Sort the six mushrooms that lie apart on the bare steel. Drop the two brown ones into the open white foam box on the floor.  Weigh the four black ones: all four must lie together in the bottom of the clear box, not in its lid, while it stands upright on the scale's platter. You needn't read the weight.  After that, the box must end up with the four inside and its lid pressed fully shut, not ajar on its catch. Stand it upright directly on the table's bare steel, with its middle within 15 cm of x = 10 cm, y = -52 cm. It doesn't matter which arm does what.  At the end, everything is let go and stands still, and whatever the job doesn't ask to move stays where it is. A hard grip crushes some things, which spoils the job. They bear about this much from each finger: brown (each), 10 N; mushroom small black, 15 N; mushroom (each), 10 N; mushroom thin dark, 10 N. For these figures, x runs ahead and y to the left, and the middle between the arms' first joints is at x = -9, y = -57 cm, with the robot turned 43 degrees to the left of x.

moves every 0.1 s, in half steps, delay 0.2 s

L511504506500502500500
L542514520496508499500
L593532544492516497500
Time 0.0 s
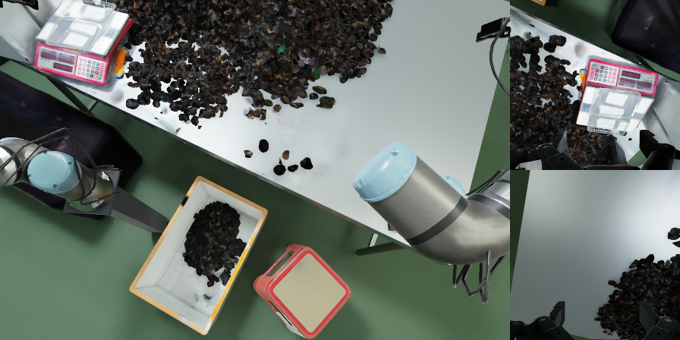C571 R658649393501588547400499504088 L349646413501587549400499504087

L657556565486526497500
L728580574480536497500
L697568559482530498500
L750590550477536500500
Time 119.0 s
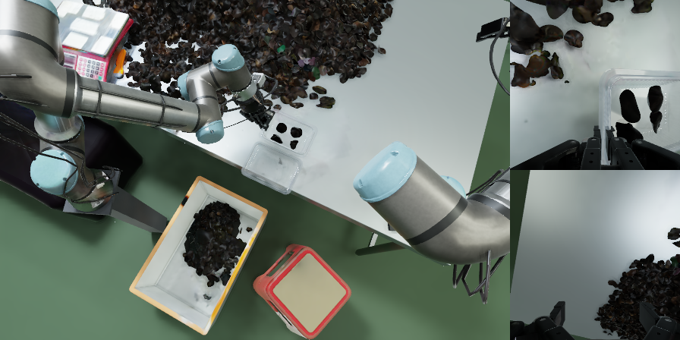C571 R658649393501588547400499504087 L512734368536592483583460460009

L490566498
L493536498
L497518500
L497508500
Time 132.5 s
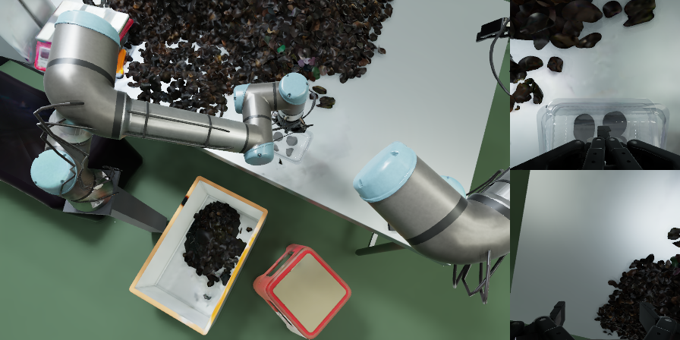C571 R658649393501588547400499504087 L532734369505599511590500457000

L501516507490500504500
L501514504491500506500
L501514504491500506500
L501514504493500504500
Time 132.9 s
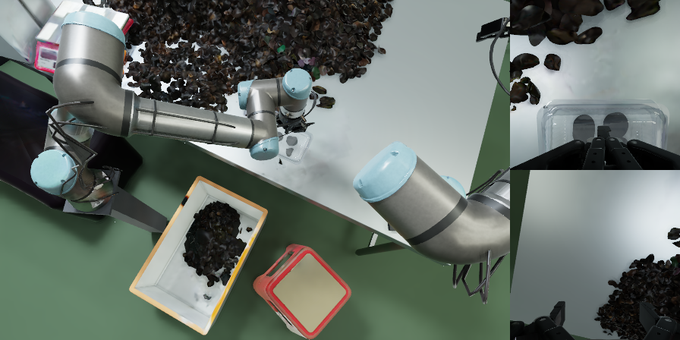C571 R658649393501588547400499504087 L533736369503600506590500457000

L500514503493500504500
L500512503493500504500
L500510503494500503500
L500510503494500503500
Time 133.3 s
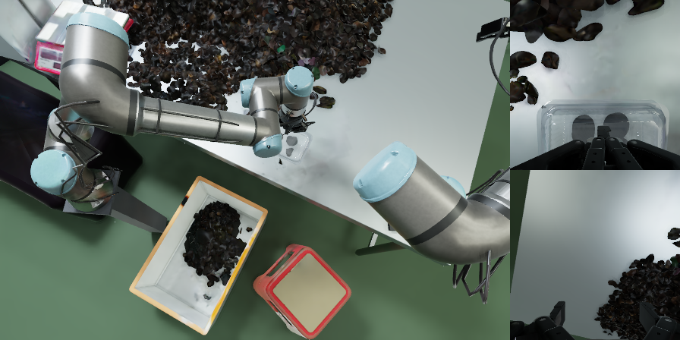C571 R658649393501588547400499504087 L533737369501600503590500457000

L499510504494500503500
L499508504
L500506503
L500506503
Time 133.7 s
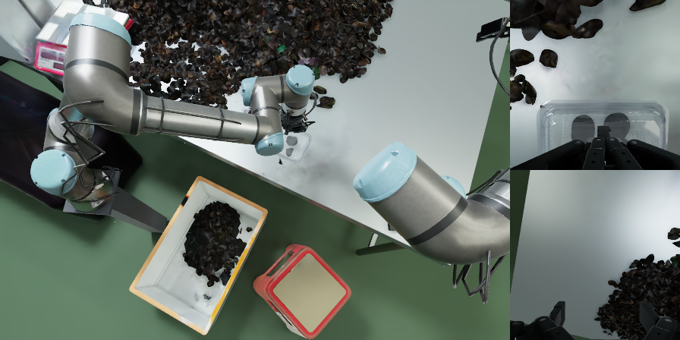C571 R658649393501588547400499504087 L533739370500600501590500457000

L500506503
L500508503
L499508501
L499508501
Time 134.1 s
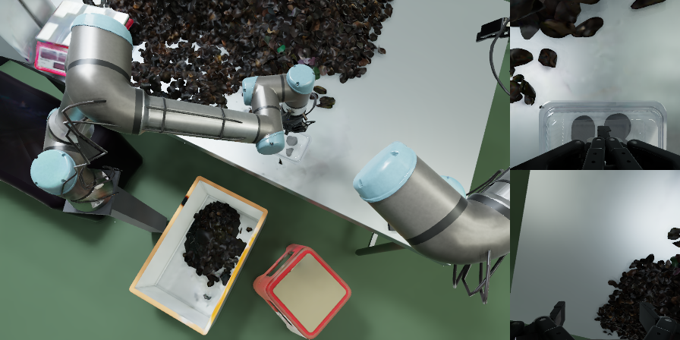C571 R658649393501588547400499504087 L533739370500600500590500457000

L500508500
L500508500
L499506501
L499504501
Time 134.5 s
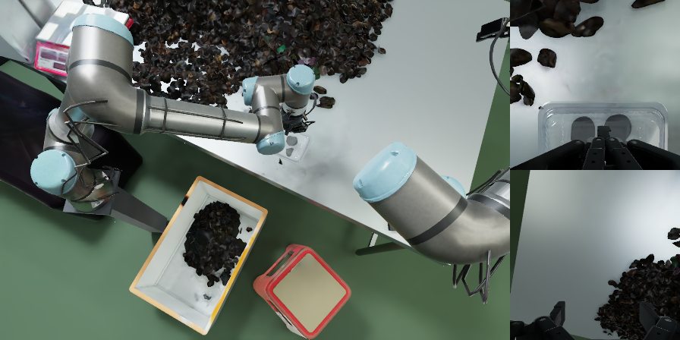C571 R658649393501588547400499504087 L533740370500600500590500457000

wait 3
L499502499
L499504499
L500500500
hold
L500498500
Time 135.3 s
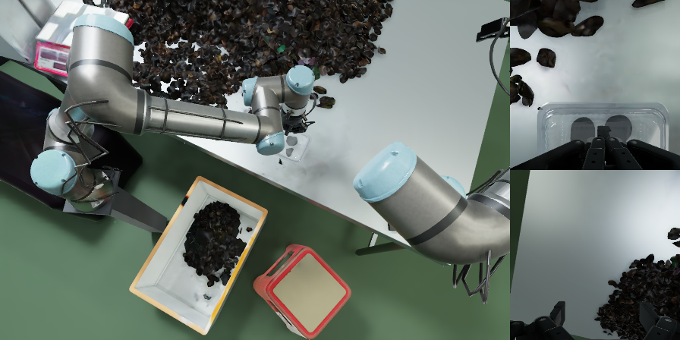C571 R658649393501588547400499504087 L533741370500600500590500457000

L500496500
L500494500
L501492499
L501490499
L501490499
L503490497
L503490497
L504490499
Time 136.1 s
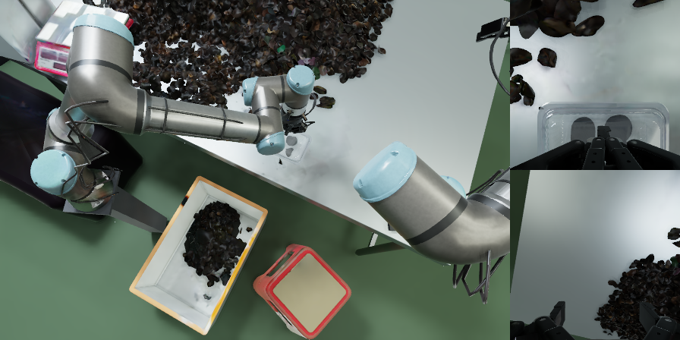C571 R658649393501588547400499504087 L533740370499600500590500457000

L504490499
L503494500
hold
L497472497500500500540
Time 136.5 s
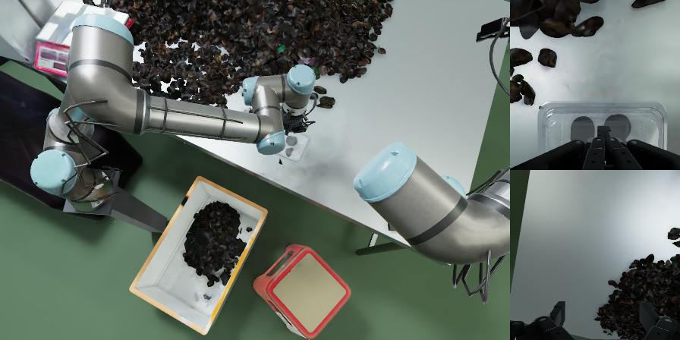C571 R658649393501588547400499504087 L533739370500600500590500457000

L497444494500500500540
L490418484500500500540
L486400474500500500540
L483398469500500500540
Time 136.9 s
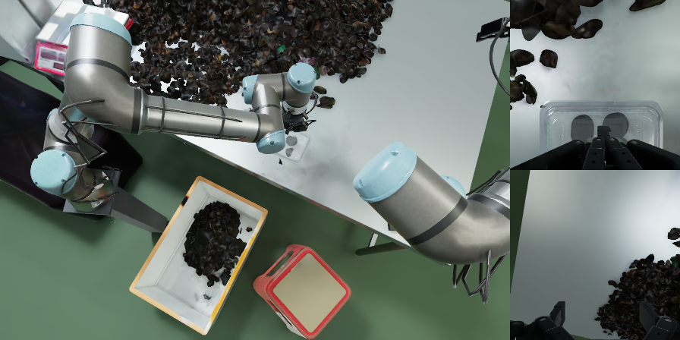C571 R658649393501588547400499504087 L533735369500600500590500457012

L482402467500500500540
L485416470500500500540
L486428474500500500540
L489446480500500500539
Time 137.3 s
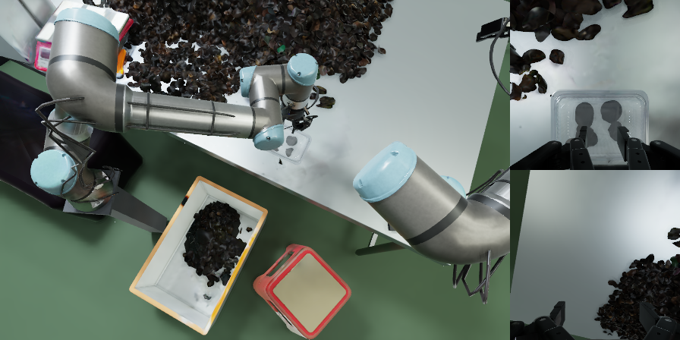C571 R658649393501588547400499504087 L531721365500600500590500457055

L492462486500500500525
L494476491500500500511
L496488496500500500507
L497496497
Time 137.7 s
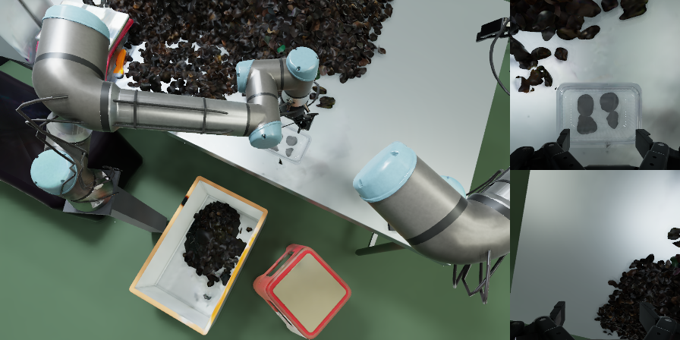C571 R658649393501588547400499504087 L530716363500600500590500457085

hold
hold
hold
hold
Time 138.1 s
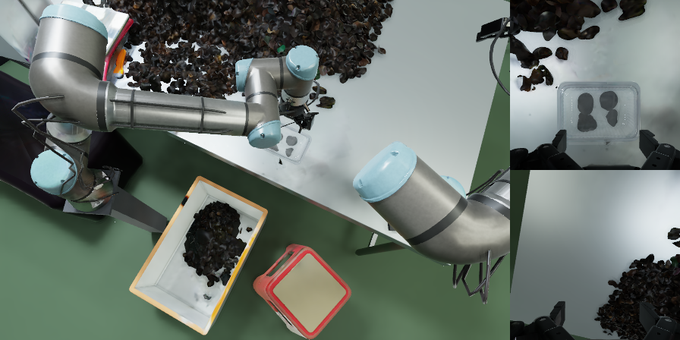C571 R658649393501588547400499504087 L530715363500600500590500457087

hold
hold
hold
hold
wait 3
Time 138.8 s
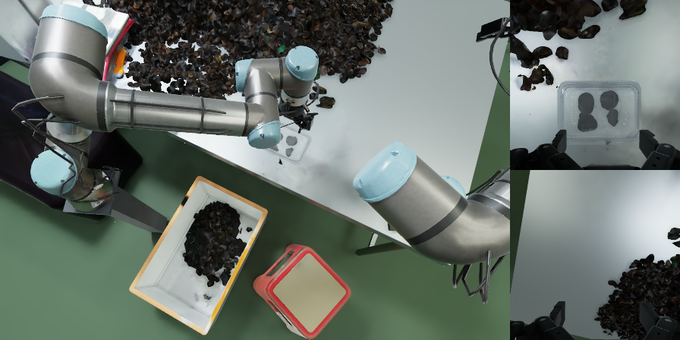C571 R658649393501588547400499504087 L530716363500600500590500457087

hold
hold
hold
hold
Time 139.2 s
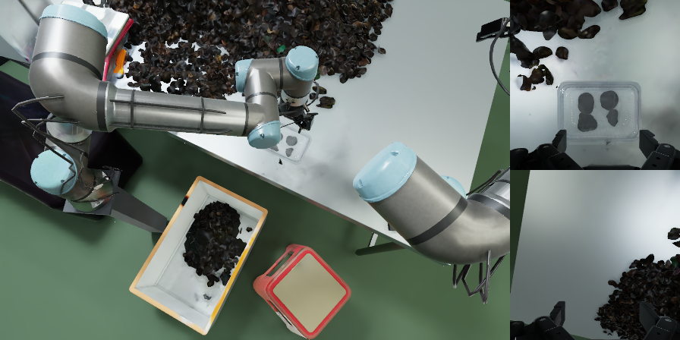C571 R658649393501588547400499504087 L530715363500600500590500457087

hold
hold
hold
hold
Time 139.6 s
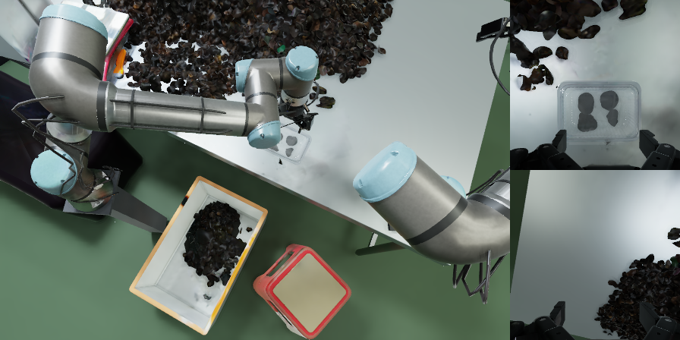C571 R658649393501588547400499504087 L530716363500600500590500457087

done
